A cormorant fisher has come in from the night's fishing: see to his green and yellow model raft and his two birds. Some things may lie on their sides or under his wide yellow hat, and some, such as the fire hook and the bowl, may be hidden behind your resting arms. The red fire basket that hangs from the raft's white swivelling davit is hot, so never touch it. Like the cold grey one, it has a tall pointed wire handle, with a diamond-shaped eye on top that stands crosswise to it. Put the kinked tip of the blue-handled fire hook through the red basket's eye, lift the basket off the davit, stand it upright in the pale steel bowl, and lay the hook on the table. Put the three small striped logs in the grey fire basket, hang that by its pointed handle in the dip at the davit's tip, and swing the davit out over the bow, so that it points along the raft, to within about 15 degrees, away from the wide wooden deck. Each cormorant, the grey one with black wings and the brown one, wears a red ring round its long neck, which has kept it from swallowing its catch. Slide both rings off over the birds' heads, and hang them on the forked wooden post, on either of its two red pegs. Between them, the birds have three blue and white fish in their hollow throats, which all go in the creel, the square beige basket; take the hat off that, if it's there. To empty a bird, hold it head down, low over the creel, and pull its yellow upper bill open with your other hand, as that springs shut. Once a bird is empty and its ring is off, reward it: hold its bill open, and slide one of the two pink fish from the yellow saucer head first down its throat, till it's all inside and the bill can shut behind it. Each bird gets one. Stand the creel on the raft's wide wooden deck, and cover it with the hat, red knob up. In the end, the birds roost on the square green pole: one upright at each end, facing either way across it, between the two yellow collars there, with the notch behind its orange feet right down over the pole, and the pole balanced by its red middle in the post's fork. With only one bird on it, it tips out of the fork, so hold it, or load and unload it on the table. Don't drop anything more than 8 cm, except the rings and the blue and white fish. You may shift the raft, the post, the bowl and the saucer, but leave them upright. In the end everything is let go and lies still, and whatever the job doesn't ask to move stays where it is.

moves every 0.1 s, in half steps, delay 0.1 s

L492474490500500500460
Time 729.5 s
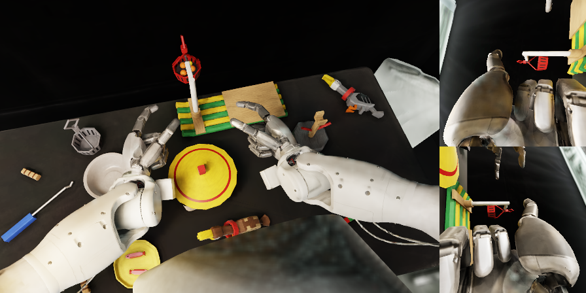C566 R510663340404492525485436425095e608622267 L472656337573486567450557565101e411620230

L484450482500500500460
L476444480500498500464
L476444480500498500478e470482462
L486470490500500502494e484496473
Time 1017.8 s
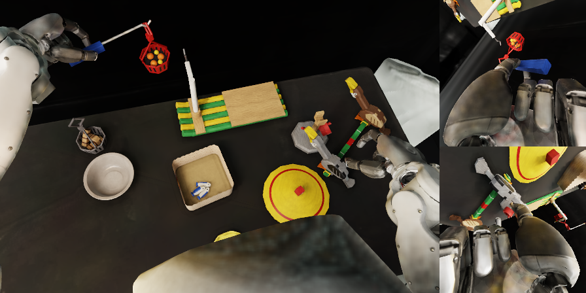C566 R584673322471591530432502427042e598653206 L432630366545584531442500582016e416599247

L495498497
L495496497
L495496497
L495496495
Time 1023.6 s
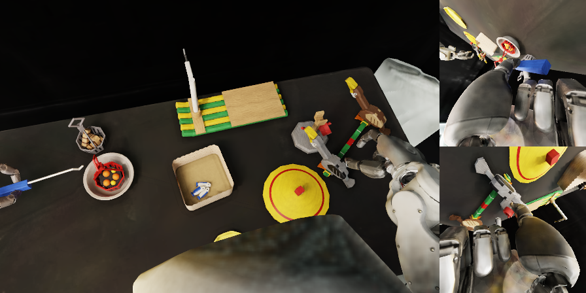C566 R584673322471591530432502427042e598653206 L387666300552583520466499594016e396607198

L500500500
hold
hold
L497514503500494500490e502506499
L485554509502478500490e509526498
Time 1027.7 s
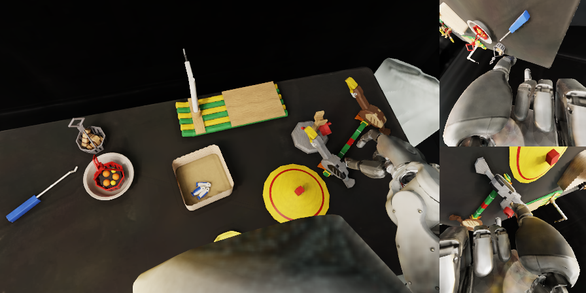C566 R584673322471591530432502427042e598653206 L354663291539583540430498572035e395604192

hold
hold
hold
L483480496500500500540
L465460491500500500540
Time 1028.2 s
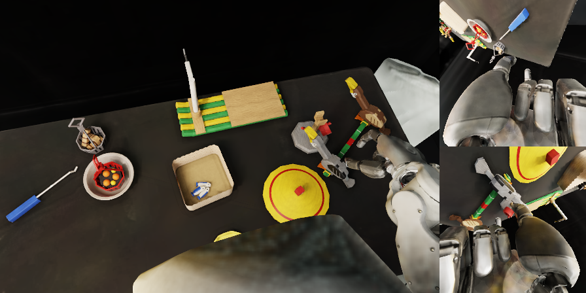C566 R584673322471591530432502427042e598653206 L353662291539583540430498572046e395604192

L477472494500500500521
L496494499500500500505
hold
hold
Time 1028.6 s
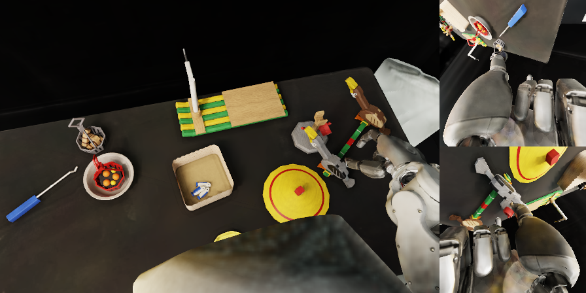C566 R584673322471591530432502427042e598653206 L349658290539583540430498572076e395603193

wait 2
L509506513e501504504
L541524543502504500500e504518516
L590540586504510501500e510536533
L637540629506514501500e516546553
L683522661512520503500e523546576
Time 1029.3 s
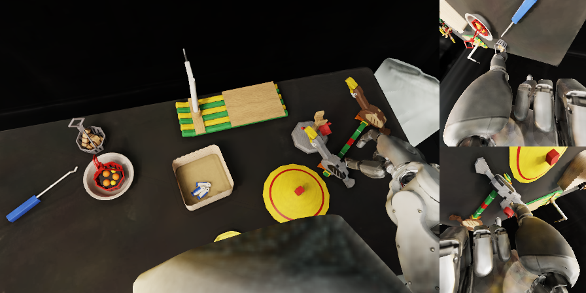C566 R584673322471591530432502427042e598653206 L363664303540583539434497575076e396608199

L726490679517526506500e531540592
L759452679522528510500e538526606
L779416662528530511500e543510611
L779390629532532514500e547494610
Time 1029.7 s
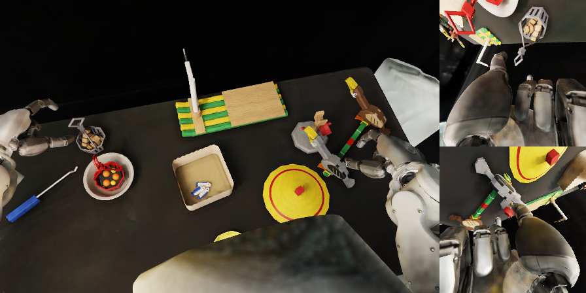C566 R584673322471591530432502427042e598653206 L413659340543580543450482584076e403615218

L758382590532530514500e548480598
L726388554528526513500e543472583
L669412525522518510500e535474560
L597448509515510506500e520482534
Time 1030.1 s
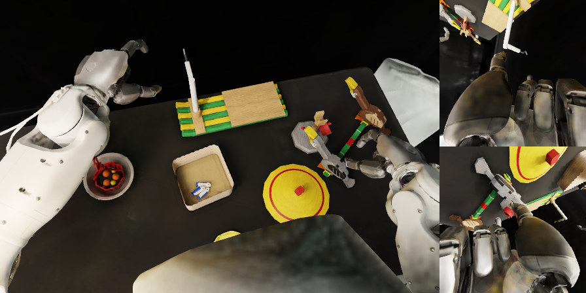C566 R584673322471591530432502427042e598653206 L465636357545574550470459586076e412611237

L534482502505504503500e509494513
L506496501
hold
hold
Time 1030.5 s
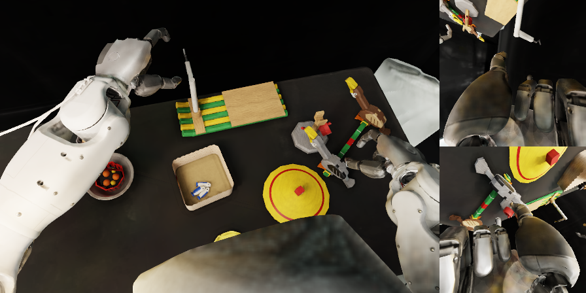C566 R584673322471591530432502427042e598653206 L473631358545573552474455585076e415609242

hold
L509514504496498501500e508498508
L536544511482496506500e525490531
L565572514470494513500e548478555
L573580514468490523500e564466565
L559574511470488530500e569460562
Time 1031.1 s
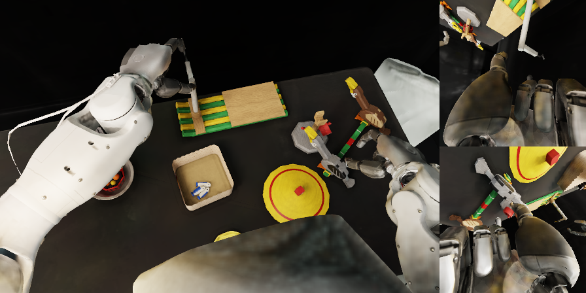C566 R584673322471591530432502427042e598653206 L482643360537583541472467590076e421606249

L539552508478490530500e562462548
L517526504489494520500e538474528
L506506501496498507500e514490510
hold
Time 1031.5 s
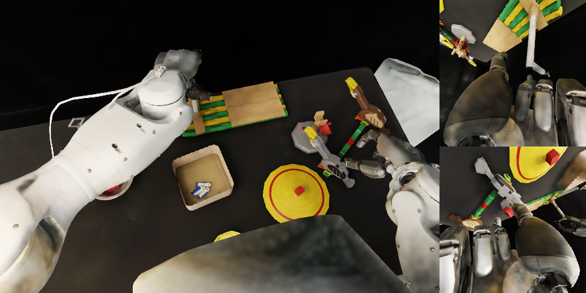C566 R584673322471591530432502427042e598653206 L489653362519593531472475593076e432600258

hold
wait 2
L498512501
L494524501
L496518499
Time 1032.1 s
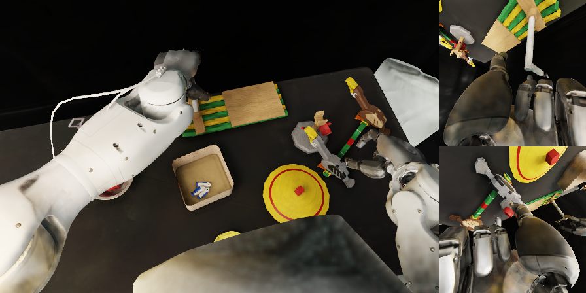C566 R584673322471591530432502427042e598653206 L488654362519593531471475592076e433600258

L492512500
L485516501
L478512499
L474502498
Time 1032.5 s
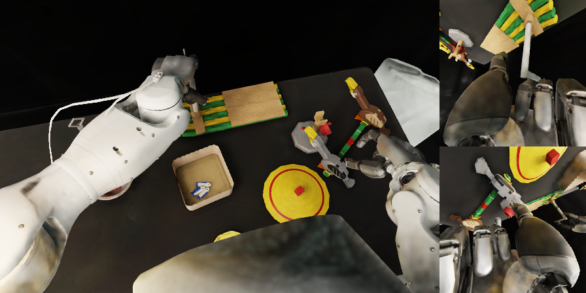C566 R584673322471591530432502427042e598653206 L486658362519593531471475593076e432602257

L482500500
L482500498
L477498492
L481498495
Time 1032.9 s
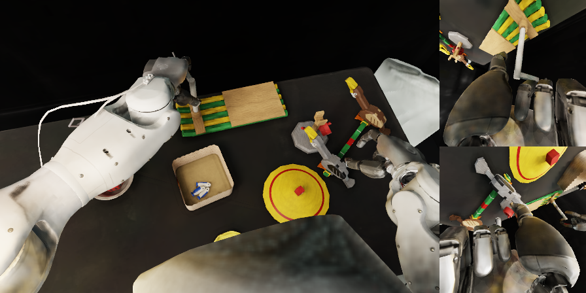C566 R584673322471591530432502427042e598653206 L481658361519593531471475593076e429602256

L485500494
L484500490
L482500491
L486500490
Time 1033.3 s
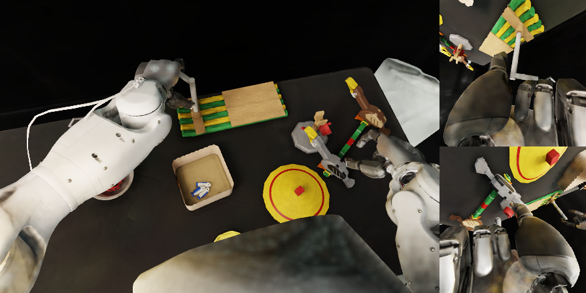C566 R584673322471591530432502427042e598653206 L478658359519593531471475593076e426601254

L488498489
L486498488
L488500491
L492500492
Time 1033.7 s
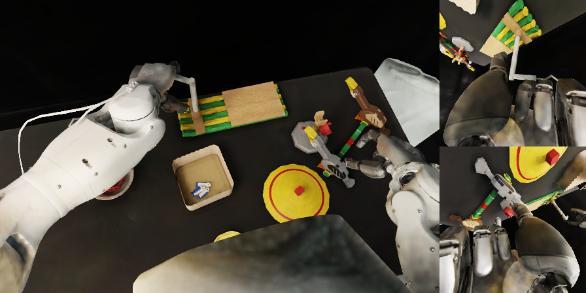C566 R584673322471591530432502427042e598653206 L475658357519593531471475593077e423601252

L494500492
L494500492
L494500492
L494500492
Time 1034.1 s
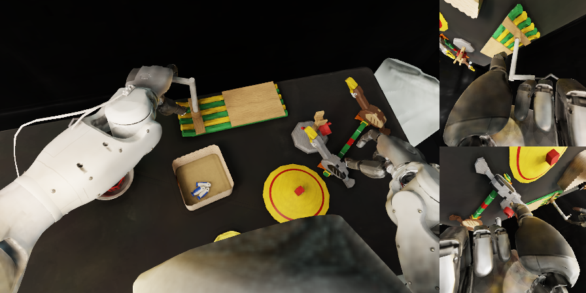C566 R584673322471591530432502427042e598653206 L474658355519593531471475593077e421601251

L496498493
L497498495
L497500495
L498500493
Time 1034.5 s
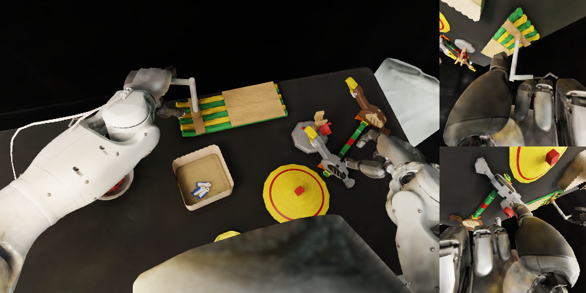C566 R584673322471591530432502427042e598653206 L473658354519593531471475593077e420600249

L498500493
L498500493
L498500493
L498500493
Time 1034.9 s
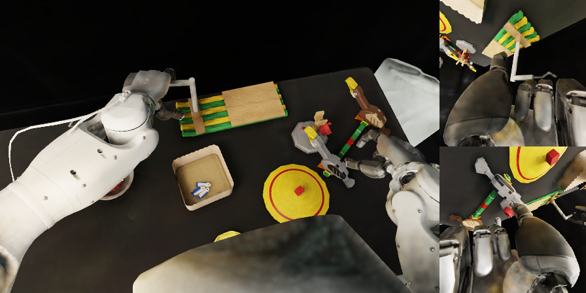C566 R584673322471591530432502427042e598653206 L473658352519593531471475593077e418600249

L496500493
L496500493
L499500496
L500500500
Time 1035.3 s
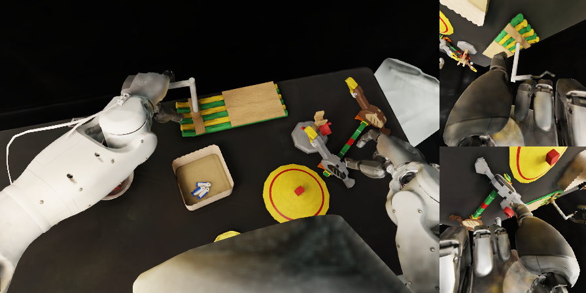C566 R584673322471591530432502427042e598653206 L472658351519593531471475593077e417600248

hold
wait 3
L497476512
L496452524
L498466516
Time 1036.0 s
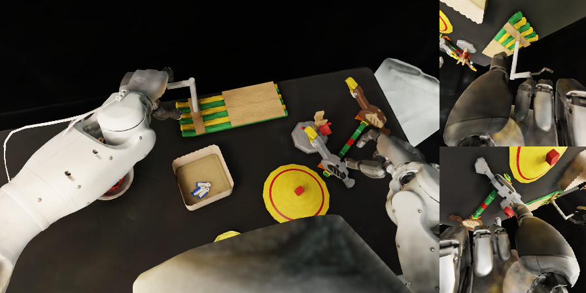C566 R584673322471591530432502427042e598653206 L472654352519593531471475593077e417599248

L501492502
hold
hold
L471476493500500502460
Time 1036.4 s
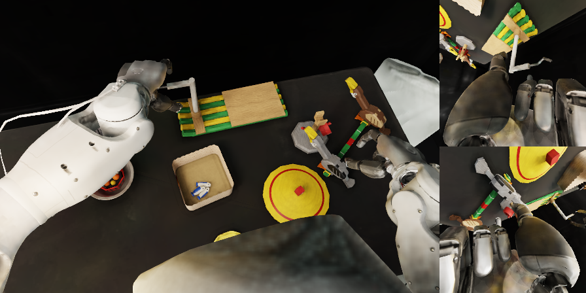C566 R584673322471591530432502427042e598653206 L472651354519593531471475592077e417597248

L442450486500500502460
L458466494500498500486
L488492499
hold
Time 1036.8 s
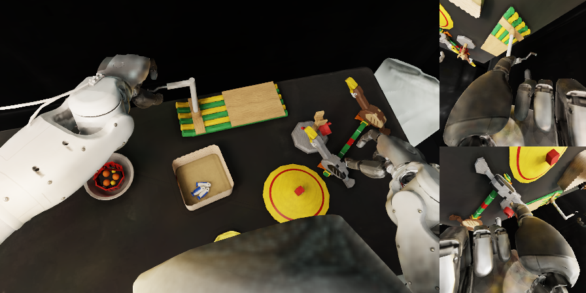C566 R584673322471591530432502427042e598653206 L464645352518593531471475592035e413595244

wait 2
L433530496491490496500e485506484
L286592476473468483500e457518448
L182626438465450475500e444524420
L306572450481468485500e467512451
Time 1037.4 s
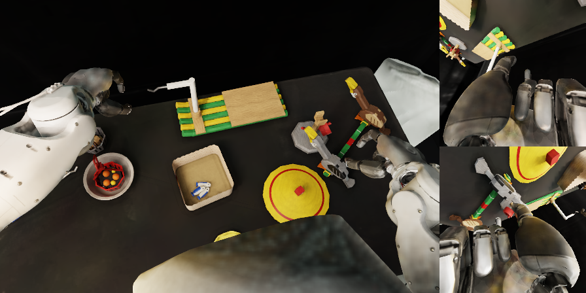C566 R584673322471591530432502427042e598653206 L434658348522595522455490589035e408597239

L392534461492482492500e482506471
L439518479495490495500e492504484
L475508492
L504498501
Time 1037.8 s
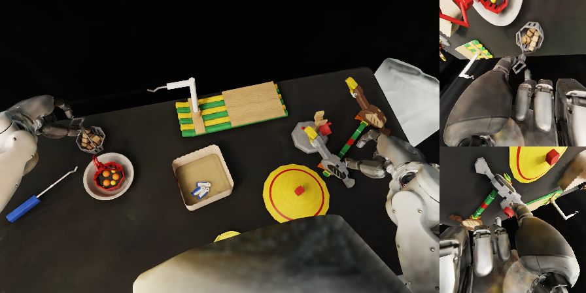C566 R584673322471591530432502427042e598653206 L411666341525595518443500582035e403598231

hold
hold
hold
L503514503e505508505
L510540509e515522516
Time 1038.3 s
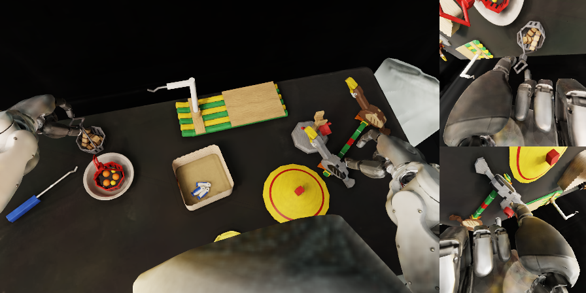C566 R584673322471591530432502427042e598653206 L411667341525595518443500582035e404599232

L514546510e517524516
L509522504e508512508
hold
hold
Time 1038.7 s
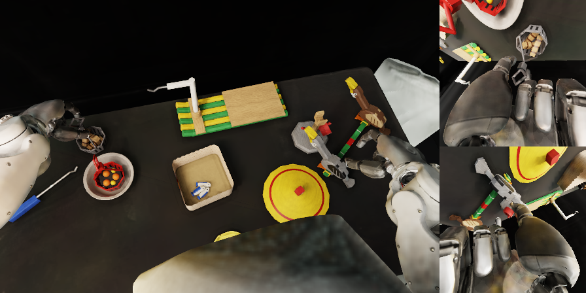C566 R584673322471591530432502427042e598653206 L413673342525595518443500582035e406602234

hold
hold
L500500500500500500465
L500500500500500500465
L500500500500500500491
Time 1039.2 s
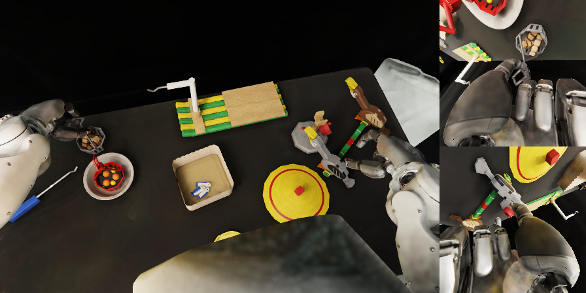C566 R584673322471591530432502427042e598653206 L413673342525595518443500582012e406602234

L500500500500500500491
L500500500500500500491
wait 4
L500480500
L500460500
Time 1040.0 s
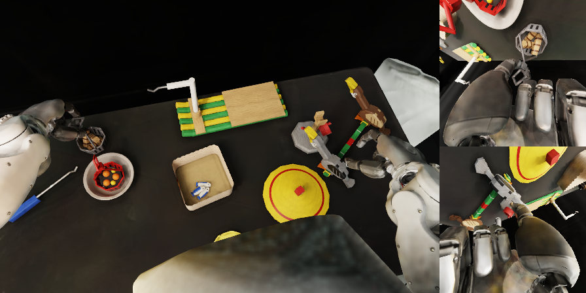C566 R584673322471591530432502427042e598653206 L413672342525595518443500582012e406602234

L498474501
L498494500
hold
hold
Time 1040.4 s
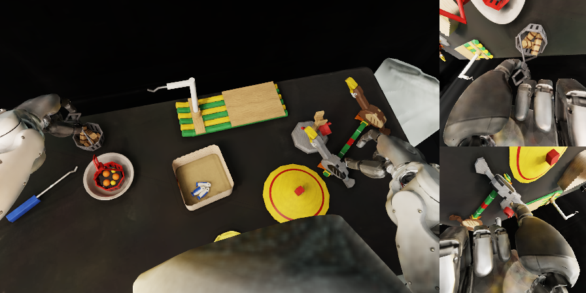C566 R584673322471591530432502427042e598653206 L413668342525595518443499582012e406599234

hold
L551472525500514498491e513494522
L662408569502544499491e545478567
L741358584504566501491e573462596
L697382553501554502491e566464576
L588448518501524502491e531482532
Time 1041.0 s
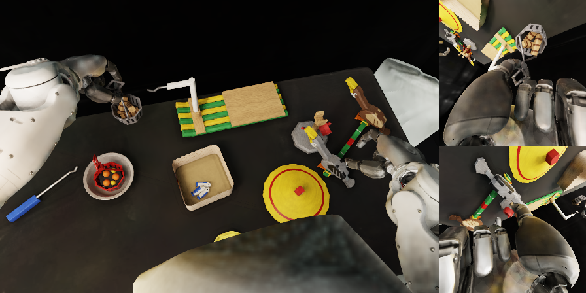C566 R584673322471591530432502427042e598653206 L447648354530595510473499596012e414595245

L514492501
hold
hold
hold
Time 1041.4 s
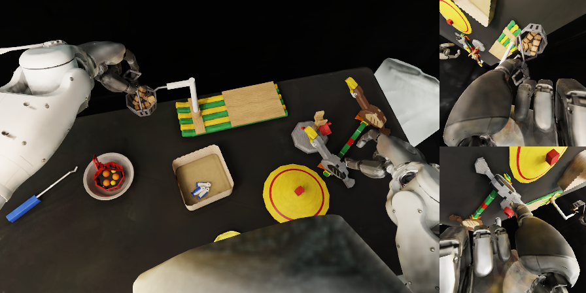C566 R584673322471591530432502427042e598653206 L453645355529595508479498598012e417593249

L517500506e508500508
L552504513e522502520
L561504511e526504521
L532502504e512502509
L508500502
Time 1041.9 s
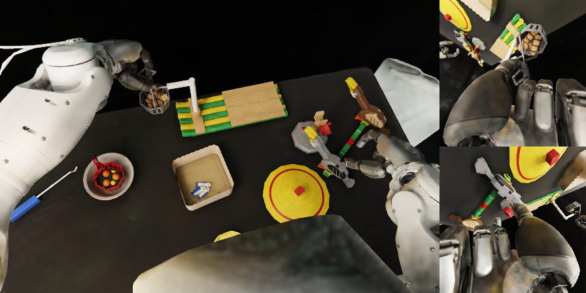C566 R584673322471591530432502427042e598653206 L461645357529595508479498598012e420594251

hold
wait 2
L500510500e502506500
L500530500e504514501
L500534500e504516501
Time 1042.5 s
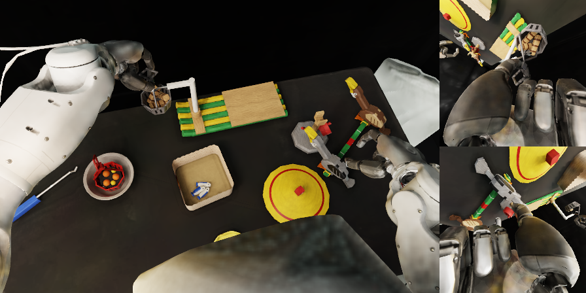C566 R584673322471591530432502427042e598653206 L462647357529595508478498598012e421594252

L500516498e502508500
hold
hold
hold
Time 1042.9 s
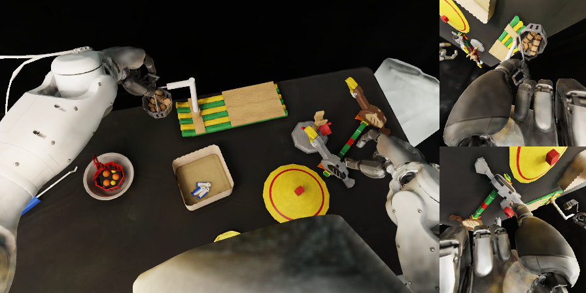C566 R584673322471591530432502427042e598653206 L462650357529595508479498598012e421596252

hold
L500500500500500500529
L502500500500500500529
L500500500500500500520
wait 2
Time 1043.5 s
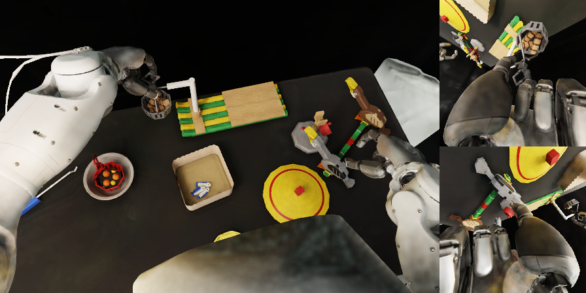C566 R584673322471591530432502427042e598653206 L462650357529595508479498598035e421596252

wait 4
L496474499
L490448498
L465438483
L443438465
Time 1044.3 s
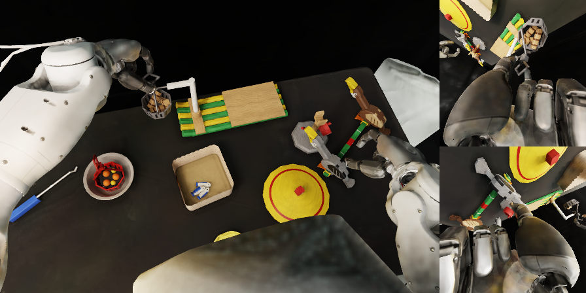C566 R584673322471591530432502427042e598653206 L460643356529595508479498598035e419593250

L433438463
L437438462
L464464479
L489492495
